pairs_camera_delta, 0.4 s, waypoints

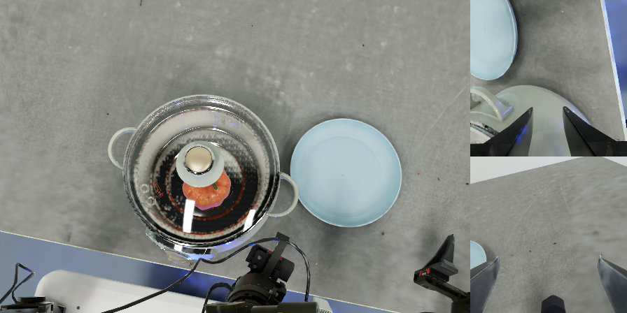R 364 149 665, 35 -77 54, 89 45 6, 88. L 43 155 646, 20 -23 95, -41 86 29, 26. Camera 791, 0 -24 -97

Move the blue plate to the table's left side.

R: position x=+2 y=-3 z=-12 rotation rx=+1.2 ry=+0.7 rz=+0.2 | L: position x=+88 y=-31 z=+48 rotation rx=-2.5 ry=+0.0 rz=-0.2 grip=+1
